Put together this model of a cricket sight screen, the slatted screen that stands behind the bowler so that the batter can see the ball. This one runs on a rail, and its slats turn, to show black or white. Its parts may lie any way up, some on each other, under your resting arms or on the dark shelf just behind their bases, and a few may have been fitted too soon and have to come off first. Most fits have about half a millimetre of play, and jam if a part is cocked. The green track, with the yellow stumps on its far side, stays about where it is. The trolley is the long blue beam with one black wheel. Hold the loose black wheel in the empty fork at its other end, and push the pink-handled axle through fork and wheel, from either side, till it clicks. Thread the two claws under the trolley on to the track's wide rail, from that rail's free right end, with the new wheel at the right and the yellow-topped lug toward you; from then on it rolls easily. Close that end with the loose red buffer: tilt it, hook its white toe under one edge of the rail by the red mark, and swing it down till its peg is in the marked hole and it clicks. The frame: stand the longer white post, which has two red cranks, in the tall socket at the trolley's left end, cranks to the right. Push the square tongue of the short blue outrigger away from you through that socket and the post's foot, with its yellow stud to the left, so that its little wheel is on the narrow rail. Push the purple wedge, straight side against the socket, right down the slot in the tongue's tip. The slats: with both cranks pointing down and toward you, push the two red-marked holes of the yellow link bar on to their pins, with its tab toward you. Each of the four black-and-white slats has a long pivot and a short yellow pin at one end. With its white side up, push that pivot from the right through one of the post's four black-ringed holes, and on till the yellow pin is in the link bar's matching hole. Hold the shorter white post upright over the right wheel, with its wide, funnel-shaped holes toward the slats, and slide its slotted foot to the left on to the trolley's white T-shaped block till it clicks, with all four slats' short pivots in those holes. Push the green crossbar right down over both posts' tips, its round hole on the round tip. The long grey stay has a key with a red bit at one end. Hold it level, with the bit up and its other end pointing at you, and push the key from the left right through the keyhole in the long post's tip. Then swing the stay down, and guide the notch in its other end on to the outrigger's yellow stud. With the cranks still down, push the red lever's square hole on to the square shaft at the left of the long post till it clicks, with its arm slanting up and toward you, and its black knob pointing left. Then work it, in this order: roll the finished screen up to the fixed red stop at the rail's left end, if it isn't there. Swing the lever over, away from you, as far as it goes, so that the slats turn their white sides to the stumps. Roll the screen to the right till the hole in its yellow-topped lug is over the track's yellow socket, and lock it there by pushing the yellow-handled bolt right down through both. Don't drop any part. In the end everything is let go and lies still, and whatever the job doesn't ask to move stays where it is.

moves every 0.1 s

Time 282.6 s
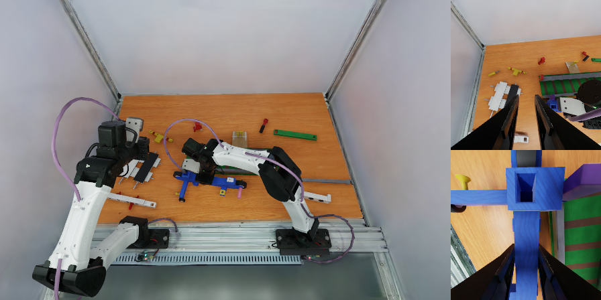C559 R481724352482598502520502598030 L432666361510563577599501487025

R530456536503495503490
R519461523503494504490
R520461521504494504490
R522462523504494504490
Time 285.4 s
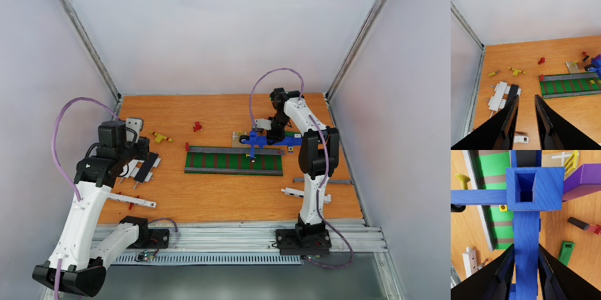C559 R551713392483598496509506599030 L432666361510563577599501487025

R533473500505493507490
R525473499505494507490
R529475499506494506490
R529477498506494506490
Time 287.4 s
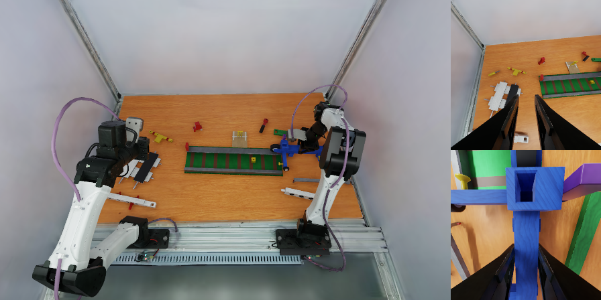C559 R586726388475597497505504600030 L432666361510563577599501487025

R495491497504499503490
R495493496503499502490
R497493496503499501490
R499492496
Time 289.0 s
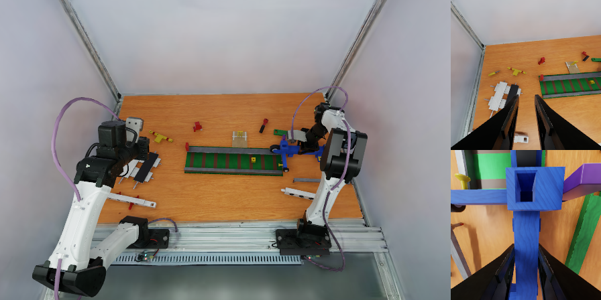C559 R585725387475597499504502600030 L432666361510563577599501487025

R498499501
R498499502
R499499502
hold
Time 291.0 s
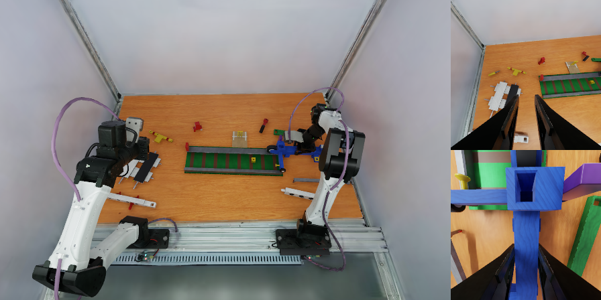C559 R581726387472596500503501600030 L432666361510563577599501487025

R490502501
R490502500
R490502501
R491502500
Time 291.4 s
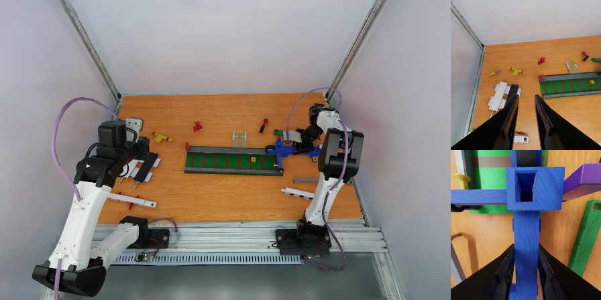C559 R580726387472596500503501600030 L432666361510563577599501487025

R493502500
R494502500
R495502500
R495502500
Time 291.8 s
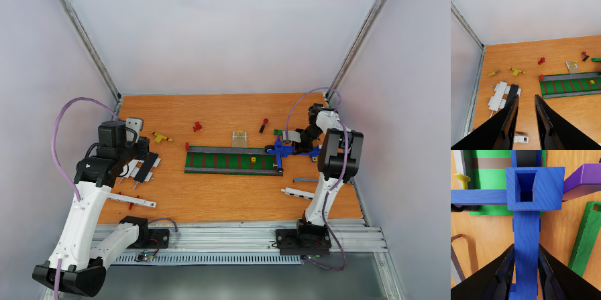C559 R579726387473596500503501600030 L432666361510563577599501487025

R495502500
R496502500
R498501500
hold
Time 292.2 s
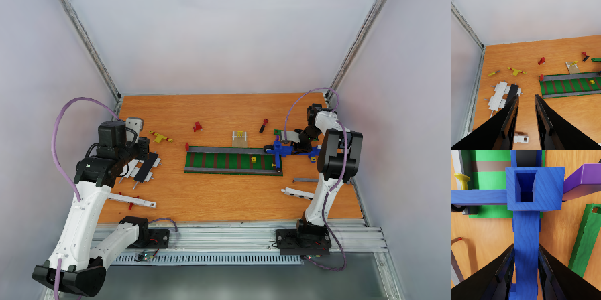C559 R578726387472596500504501600030 L432666361510563577599501487025

hold
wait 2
R492501501
R483501502500501500490
R474500503
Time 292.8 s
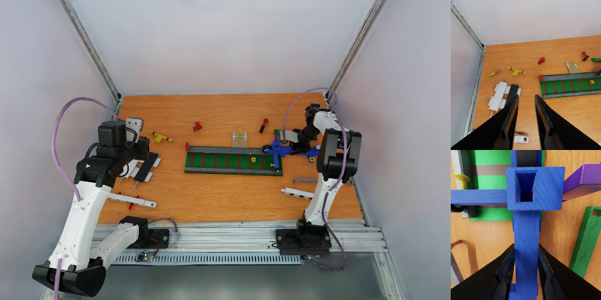C559 R575727387472596500504501600030 L432666361510563577599501487025

R470500503
R470499503
R472499503
R472499503
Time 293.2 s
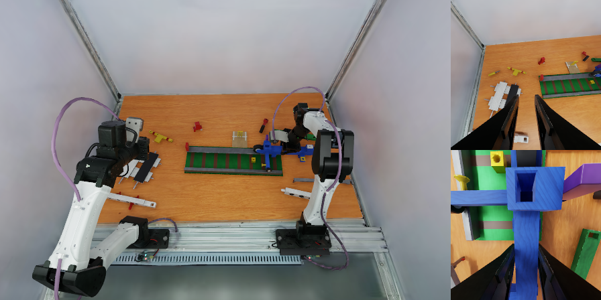C559 R565727388472596500503501600030 L432666361510563577599501487025

R472499503
R472499503
R473499503
R481499503
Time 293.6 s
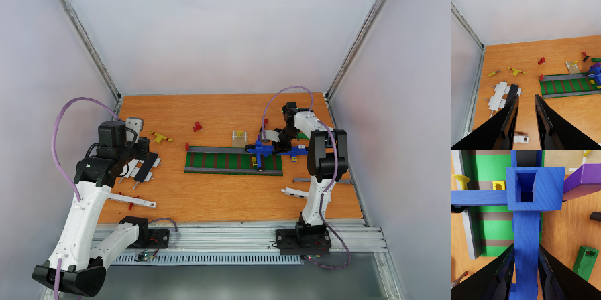C559 R556727388472596500503501600030 L432666361510563577599501487025

R485499502
R488499502501501500490
R489499502
R489499503
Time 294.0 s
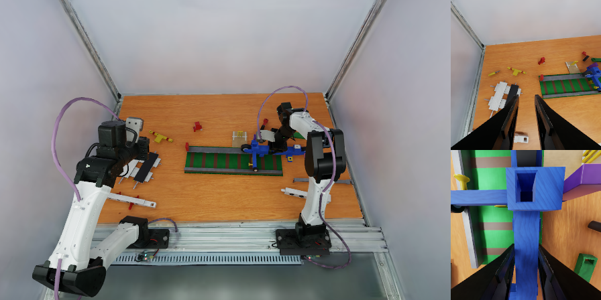C559 R553726388472596500504501600030 L432666361510563577599501487025

R490499503
R491499502
R490499503
R490499503
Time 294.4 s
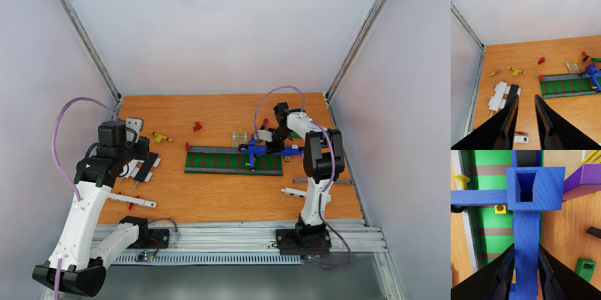C559 R550726388472596501504501600030 L432666361510563577599501487025

R490499503
R490499503
R492499503
R495499502
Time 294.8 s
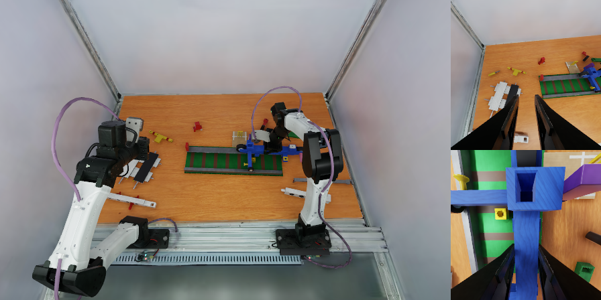C559 R547726388472596501504500600030 L432666361510563577599501487025

R496499502
R498499502
R498499502
R498499502
R498499502
R498499502
R498499502
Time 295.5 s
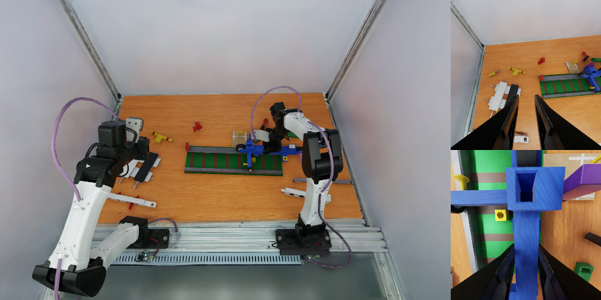C559 R547726388473596502504500600030 L432666361510563577599501487025

R499500502
R499500502
R499500502
R499500502
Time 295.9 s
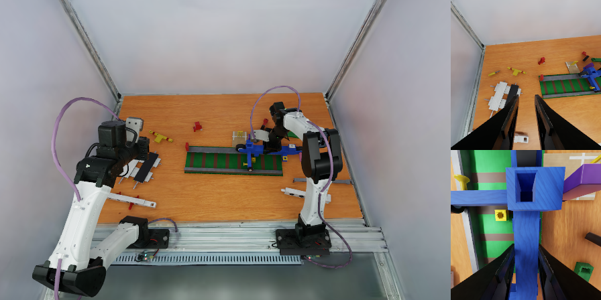C559 R547726388473596501504500600030 L432666361510563577599501487025

R499500502
R499500502
R499500502
R499500502
hold
R489500502
R479500502500502501490
R469500502
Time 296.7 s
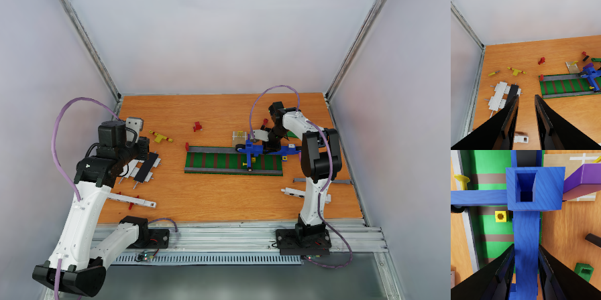C559 R545726388474596500504501600030 L432666361510563577599501487025

R460500501500501501490
R459500500
R463500501
R469500502
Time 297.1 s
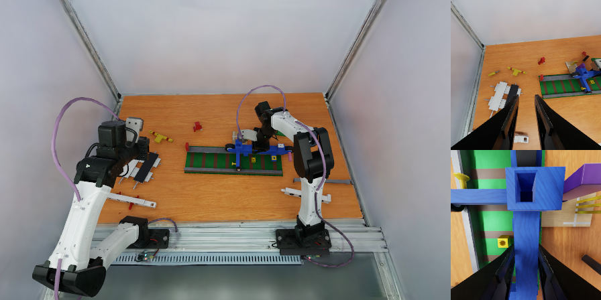C559 R534726389474596501504501600030 L432666361510563577599501487025

R473500501
R468500501
R463500500
R456499500
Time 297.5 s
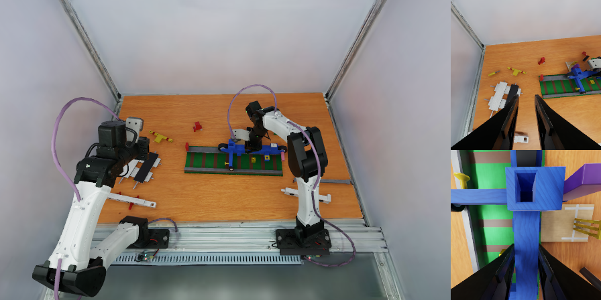C559 R525726389474597500504501600030 L432666361510563577599501487025

R452499500
R452499499499501501490
R453499499
R456499499
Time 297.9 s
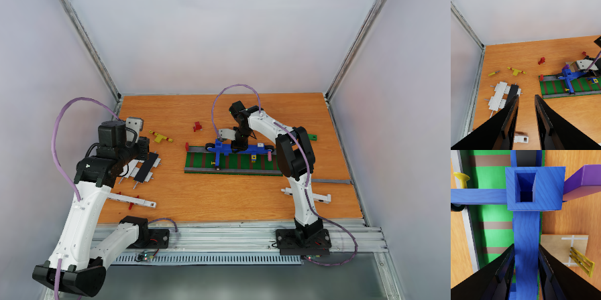C559 R510726390474597500504501600030 L432666361510563577599501487025

R461499499
R468499499
R474499499500500501490
R478499499
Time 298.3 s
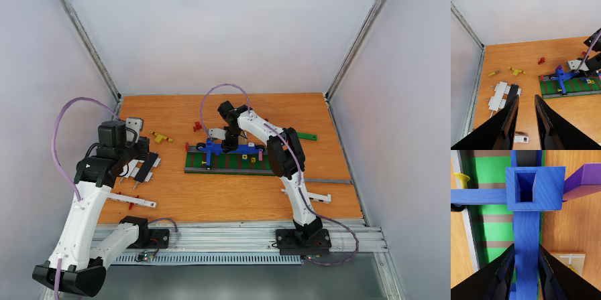C559 R501726390474597499504502600030 L432666361510563577599501487025

R479499499
R481499500
R485499500
R486499499
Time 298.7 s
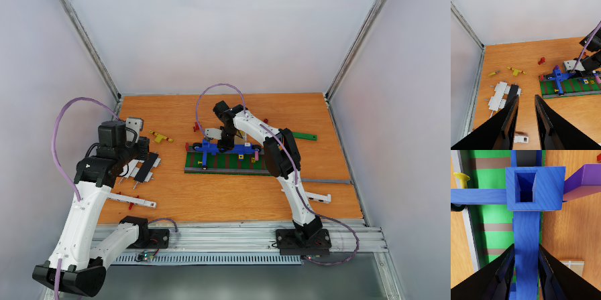C559 R498726390474597499504502600030 L432666361510563577599501487025

R487499499
R488499499
R485499500502499502490
R483499500502499502490
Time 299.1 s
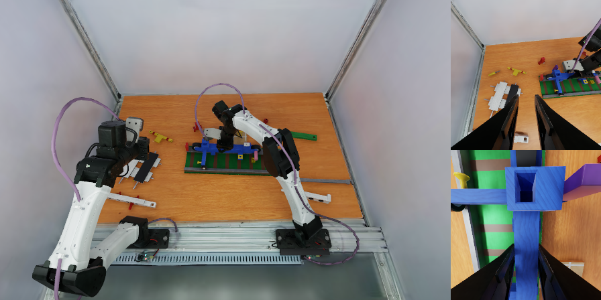C559 R497726390474597499504503600030 L432666361510563577599501487025

R483498500502499502490
R486499500502499502490
R490499500
R493499500
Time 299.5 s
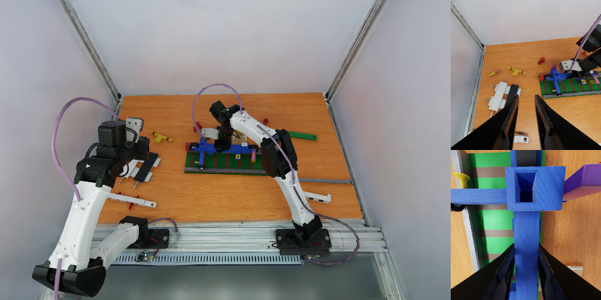C559 R495726390474597499504502600030 L432666361510563577599501487025

R493499500
R493499500
R493499500
R493499500
R494499500
R495499500
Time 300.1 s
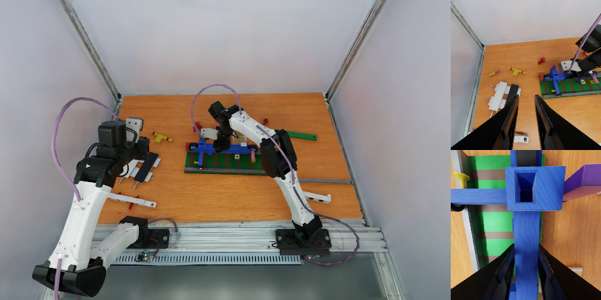C559 R493726390474597500504501600030 L432666361510563577599501487025

R497499500
R498499500
hold
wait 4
R499499500500500501523 L505500505499505502519
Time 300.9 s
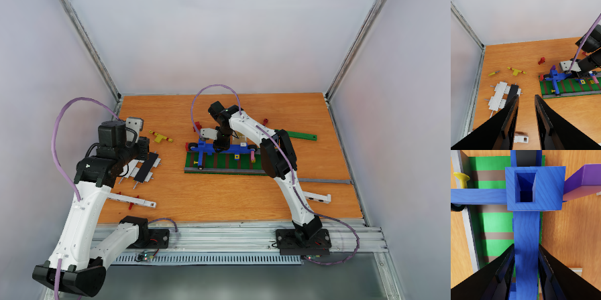C559 R493726390473596500504501600032 L432666361510563577599501487028

R500500500500500500523 L509500510497510505519
R502500501500500499519 L515500522495516508512
R513503503501502494500 L519498532494520510500
R525498505500503491500 L522500537493523510500
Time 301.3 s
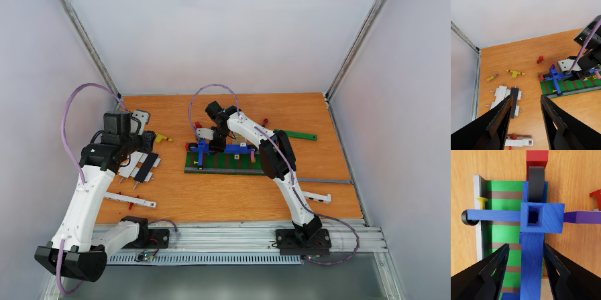C559 R487724388465594498500502600052 L435667369513568572597506476043

R532493504499504489500 L523503537493525510500
R534492504499504489500 L519503525494520507500
R536488504500503489500 L518504522495520506500
R537486504501502488500 L519505523495521506500
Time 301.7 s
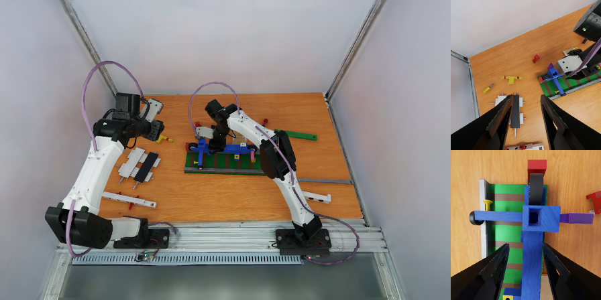C559 R487722388465594497500503600052 L440670380519575563590511459043

R536483506502502489500 L518506522496519505500
R542479508504499489500 L519514526494520505500
R549478507505497488500 L519517524494521504500
R552482506505496487500 L519513524495520503500
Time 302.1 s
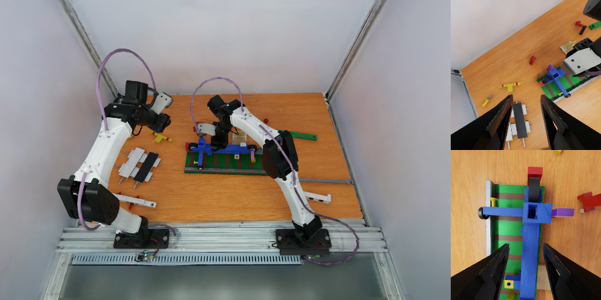C559 R490715389465594498498501600052 L445674391525579556582513444043

R561484503505494485500 L520516524496520503500
R569487499505493484500 L519520522495520503500
R576492495504492482500 L519521522495521502500
R580494492504492480500 L521524523495521501500
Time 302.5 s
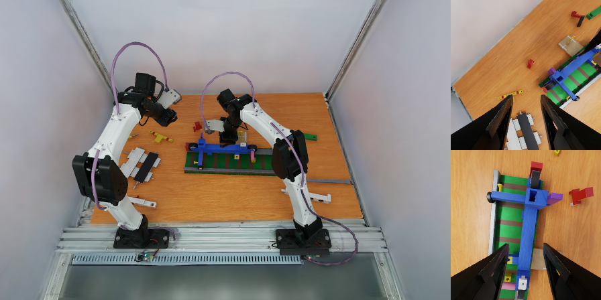C559 R500707389465594501491495599052 L449681401530582548571514431043

R580496491504491480500 L521528521495522501500
R580498488503490480500 L521529519495521501500
R580499484502490479500 L521530518495521500500
R580500482502490479500 L521532517495521499500
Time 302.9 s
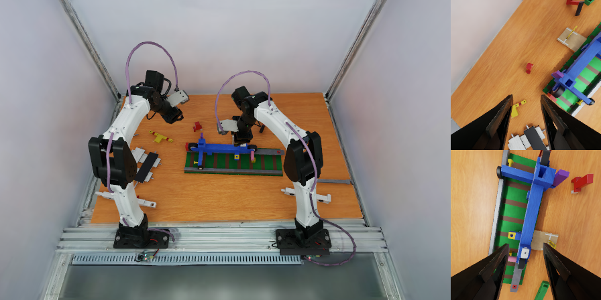C559 R512703387469595503483491598052 L453690409534585540561513421043

R579501479501489479500 L521533515495521498500
R578502475500489479500 L520535512495521498500
R577503473500488479500 L520536510495520497500
R577505470499488479500 L519536509495519497500
